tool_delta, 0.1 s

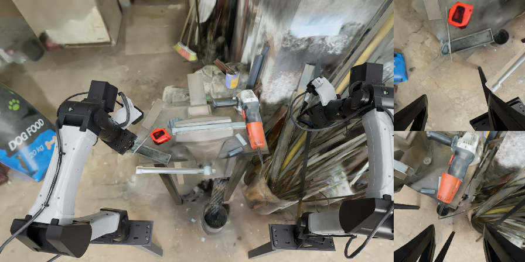R 336 608 424, -35 82 45, 84 6 54, 52. L -236 646 362, 4 95 30, 80 15 -58, 66. Camera 892, -1 86 52, 100 1 0

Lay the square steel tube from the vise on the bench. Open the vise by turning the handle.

R520476522521507475499 L494521510501494524501
